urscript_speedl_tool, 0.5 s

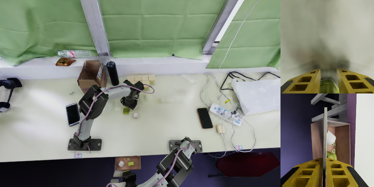R -72 946 -17, -37 76 53, -3 -59 81, 4. L -63 953 399, -5 100 -5, 91 2 -42, 22. Camera 967, 1 88 47, 100 -1 0

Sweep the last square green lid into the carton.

speedl(in_tool([0.000, 0.000, 0.000, 0.00, 0.00, 0.00]), a=5) # right
rq_move(255) # right
speedl(in_tool([-0.172, 0.013, 0.013, -0.05, -0.01, -0.66]), a=5) # left
rq_move(195) # left
